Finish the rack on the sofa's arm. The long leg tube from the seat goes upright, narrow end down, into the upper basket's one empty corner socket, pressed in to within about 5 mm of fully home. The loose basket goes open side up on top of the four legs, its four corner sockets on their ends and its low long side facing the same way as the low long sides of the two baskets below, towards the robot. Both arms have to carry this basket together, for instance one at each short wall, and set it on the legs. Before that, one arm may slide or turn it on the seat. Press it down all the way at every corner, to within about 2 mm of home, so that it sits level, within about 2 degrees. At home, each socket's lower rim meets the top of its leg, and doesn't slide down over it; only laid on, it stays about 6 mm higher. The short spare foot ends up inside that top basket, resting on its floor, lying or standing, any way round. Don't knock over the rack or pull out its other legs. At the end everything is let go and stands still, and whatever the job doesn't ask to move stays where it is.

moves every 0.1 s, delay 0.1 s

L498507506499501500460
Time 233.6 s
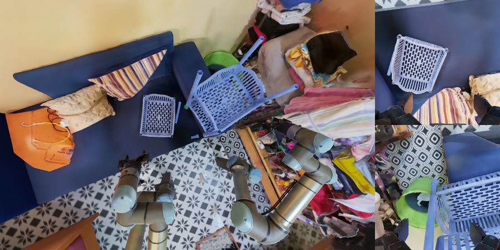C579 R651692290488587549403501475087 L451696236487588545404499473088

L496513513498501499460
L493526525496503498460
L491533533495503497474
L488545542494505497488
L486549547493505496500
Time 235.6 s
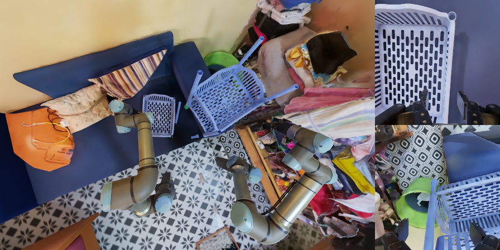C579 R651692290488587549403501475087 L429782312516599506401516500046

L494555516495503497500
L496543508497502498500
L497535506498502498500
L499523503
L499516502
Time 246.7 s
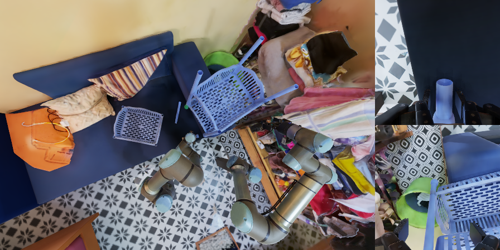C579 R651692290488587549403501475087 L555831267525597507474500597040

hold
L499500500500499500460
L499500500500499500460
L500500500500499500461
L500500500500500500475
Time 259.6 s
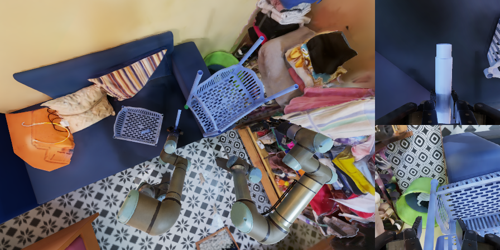C579 R651692290488586549403501475052 L509772283515579559402502521022

R490493498503494502500 L514438467517501495490
R487492498504492503500 L516437469517501495490
R484489498505491504500 L521437473516501496490
R483487497507490505500 L523436475516501496490
R481486496507489505500 L527437480515501497490
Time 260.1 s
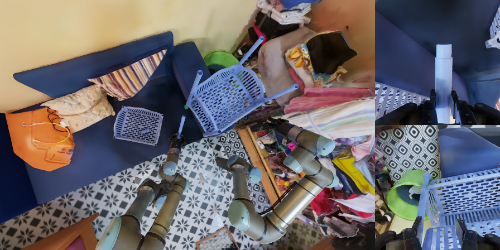C579 R645689289477582552407498463052 L517743269521560577403503524022

R481486497507488505500 L530437482515500496490
R481486497507488505500 L532437485514501497490
R481486497507489505500 L534437486514500496490
R481486497507489505500 L533437487514501497490
R481486497506489504500 L534437486514500496490
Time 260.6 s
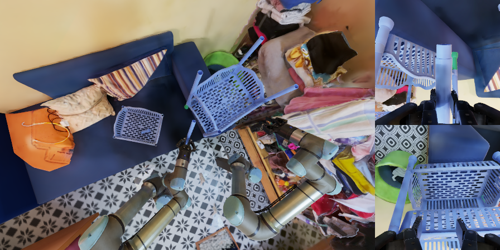C579 R636683287461574555416495447052 L532715262524540589403502525022

R482486497507489504500 L534437486514501496490
R481486496507489505500 L534437486514501496490
R481486497507489505500 L533437487514501497490
R481485497507488505500 L533437486514500497490
R482486497507488505500 L534437487514500497490
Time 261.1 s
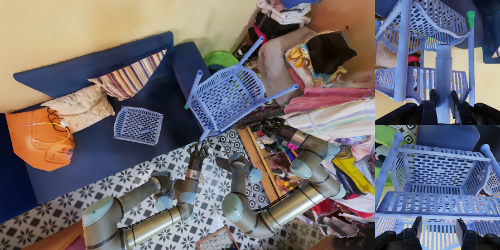C579 R628677286446565554427496432052 L547686256526518595404501526022

R482486497507488505500 L535438487514501496490
R481486497506489505500 L538441498516501496490
R481486497506489504500 L541446508517501496490
R483488497506490504500 L538464525515500497490
R485489497506491504500 L532480534512500498490
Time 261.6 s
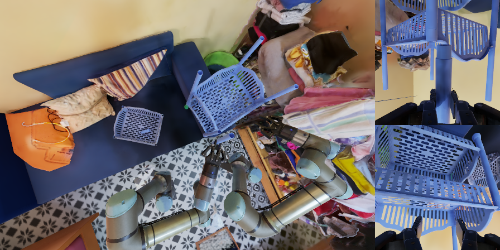C579 R619671284432555549440498420052 L564661257528492596404500528022

R489492498504493503500 L521496535508500498490
R491493498503495502500 L516500529506500499490
R494496499502497501500 L508503519504500499490
R495496499502498502500 L506502514
R497498500 L502501507
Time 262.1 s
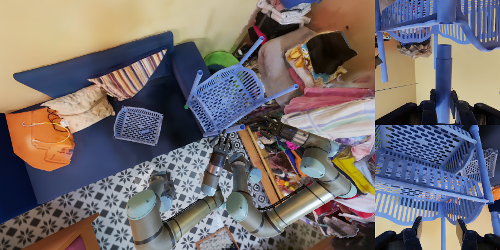C579 R616668283427550546447500415052 L571660269528483595404499528022

L502500503
hold
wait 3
L499505500
L497509500
L497513500
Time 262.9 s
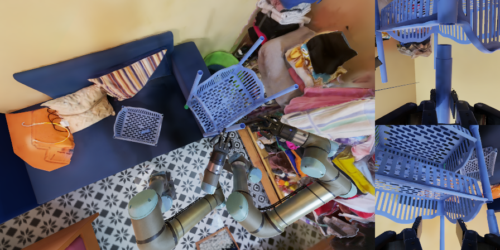C579 R615668283426549546447500415052 L571662270527483595404500528022

L498513500
L500512500
L500509500
L500507500
L499506500
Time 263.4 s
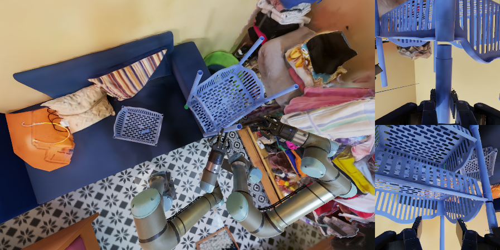C579 R615668283426549546447500415052 L570666270527483595404500528022

L500506500
L500506500
L500504500
L500502500
hold
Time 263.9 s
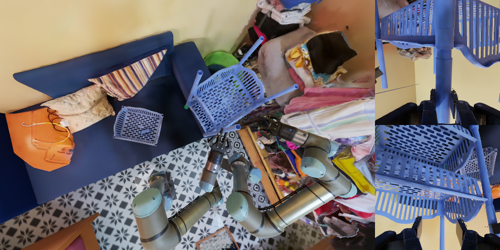C579 R615668283426549546447500415052 L570668270527483595404500528022

hold
L500503500
L500505500
L500507500
L500507500
L500507500
L500506500
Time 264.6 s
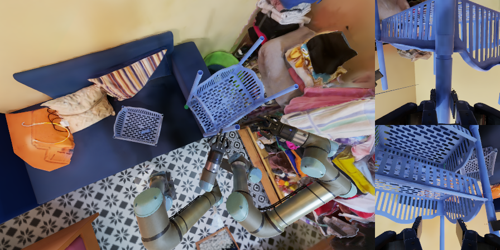C579 R615668283426549546447500415052 L570670270527483595404500528022

L500505500
L499503500
L500502500
hold
hold
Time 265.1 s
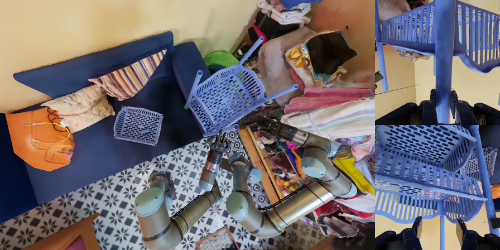C579 R615668284426549546447500415052 L570671270527483595404500528022

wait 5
L500502500500500500530
L500502499500500500530
L500502499500500500530
L500501499500500500522
L497502491500500500510
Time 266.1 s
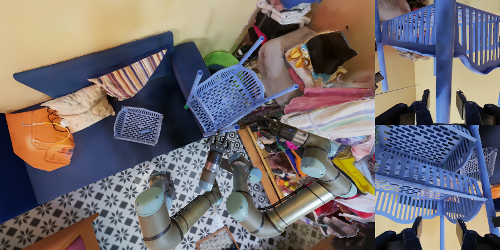C579 R615668283426549546447500415052 L570671269527483595404500528052

L494503483
L488506466
L482509456
L464518459498500499500
L449524471496500499500
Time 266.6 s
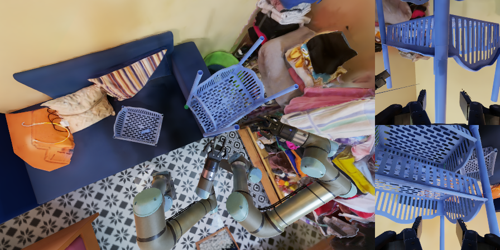C579 R615668283426549546447500415052 L564675255527483595404500528052

R498508496498501498500 L436529493494500498500
R495517493497502496500 L435530506494501498500
R489533486494503493500 L432531516494501498500
R486543482493504491500 L433530516494501498500
R481556476491506488500 L432530516493500498500
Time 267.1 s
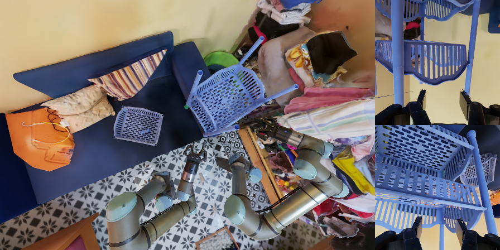C579 R612678280431557545444499417052 L534689256528491596404505529052

R480562474491508487500 L433530516493500498500
R475564472491509488500 L432530515493500498500
R474562472491509489500 L433531515494501498500
R469560471493510491500 L433531515494500498500
R467559470494510492500 L432531516494500498500
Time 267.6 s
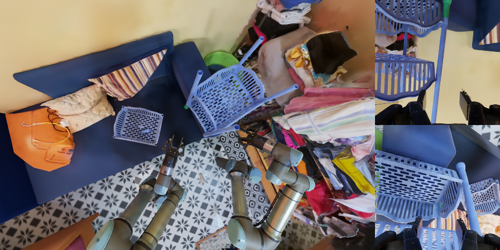C579 R601706267450575544434499425052 L503703263529500596405511528052

R462555470496511495500 L433530516493500498500
R459553470497511496500 L432530516493501498500
R455550471499512499500 L434531515494501498500
R453548471501512500500 L433531514494500498500
R451545471502513501500 L434533513494500498500
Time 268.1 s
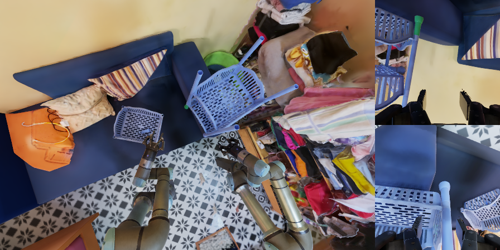C579 R582729254462578549421501438052 L473717270529509595405517528052

R450544470503513501500 L434533513494500498500
R448543473503513502500 L434535513494500498500
R446543476503513503500 L435536513493500499500
R442541483504514503500 L435537512493500499500
R439538488504514504500 L435537511494500499500
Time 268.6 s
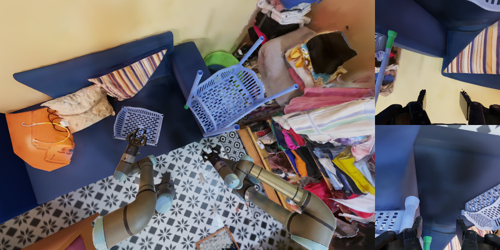C579 R558749242471575560410500456052 L443733275530519594406522526052

R437533498505515504500 L436538510494499498500
R435531504505515505500 L436539510494499498500
R434526514506515505500 L437539510493499498500
R434524519506514505500 L436539510494500499500
R435519526506514505500 L437539509494500499500
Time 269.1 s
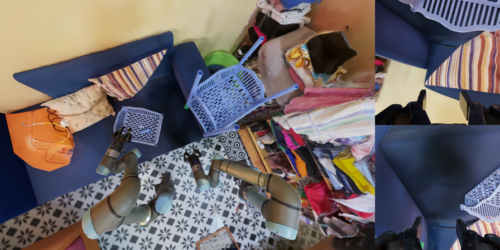C579 R529763244481567571403496478052 L414750280529527592406527522052

R435518528506513505500 L437540509494500499500
R435516530506513506500 L437540509493499498500
R435517530506513506500 L437540510493499498500
R436517530506514506500 L440544509494499498500
R436517530506514505500 L443547508495500499500
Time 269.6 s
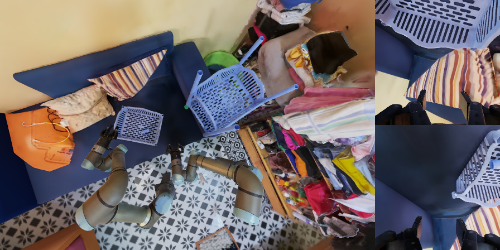C579 R496772258493558581401487500052 L382771284530536588407532518052

R437521529505513505500 L456549506496500499500
R439526528505512505500 L466547505497500499500
R452533522504510504500 L482540503
R463537518504508503500 L488534502
R479535510502505501500 L496523500499500500500
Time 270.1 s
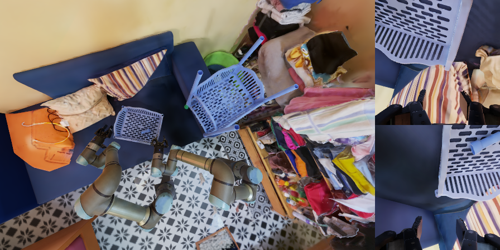C579 R474784268502553585403480515052 L371788285530539587408534517052

R487531506501503501500 L498516500
R495521502 L500507500
R497516501 L500504500
R499507501
R500503501
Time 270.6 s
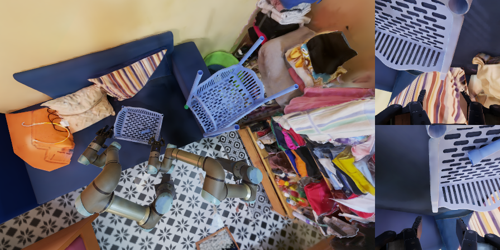C579 R471794269504552585404480517052 L370792285530539587407534516052

hold
hold
R499508506 L504511505
R499518511 L508521509
R499526516 L512528513
R499528517 L512527513
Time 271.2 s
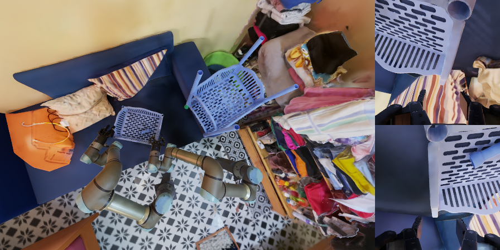C579 R471799272504552585404480517052 L372798288530539587407534516052

R498528517 L512527513
R498528517 L511527513
R499518510 L507517509
R499508505 L503507504
hold
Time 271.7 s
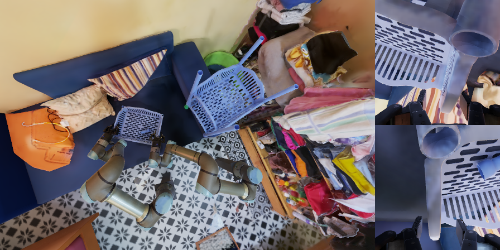C579 R470808277504552585404480517052 L376808292530540587407534516052

hold
hold
R501500500500500500460 L500499500500500500460
R501500500500500500460 L500499500500500500460
R500500500500500500460 L500499500500500500460
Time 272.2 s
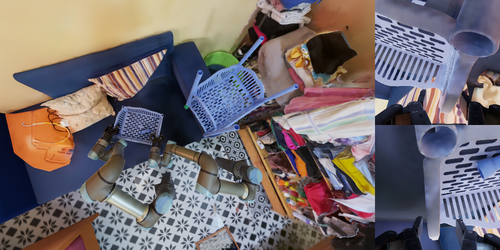C579 R470808277504552585404480517035 L376808292530540587407534516036

R500499501500500500466 L500500500500500500464
R500499501500500500481 L500500500500500500478
R500499500500500500486 L501499500500500500484
R500499500500500500486 L501499500500500500484
R500499500500500500486 L501500500500500500484
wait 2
R500492500 L501492501
R500484500 L500484501
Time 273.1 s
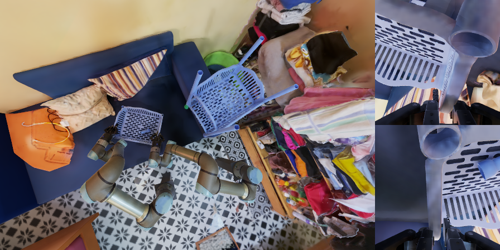C579 R470808278504552585404480517014 L376807292529540587407534516016

R500468500 L500469501
R500458500 L500460500
R502442500 L501444499
R503433500 L502435499
R506426500501499500490 L505428497500499500490
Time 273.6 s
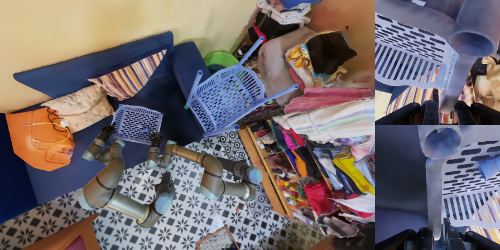C579 R470788277504552585403480517014 L376787292530540587407534516016

R508427500 L507429495
R513428500501498500490 L512430492500497500490
R515428499500497501490 L514430491
R520429500500496501490 L518432489501496500490
R521430499500496501490 L520432488501496500490
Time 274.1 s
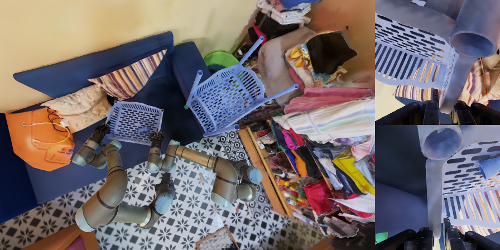C579 R477753277500552586403480512014 L382752288526539588407534512016

R524432499501496500490 L522434486501495500490
R524432499501496500490 L523433485500496500490
R525433499501496500490 L524435485500496500490
R525433499501496500490 L524434485500496500490
R525433499501495500490 L524435485501496500490
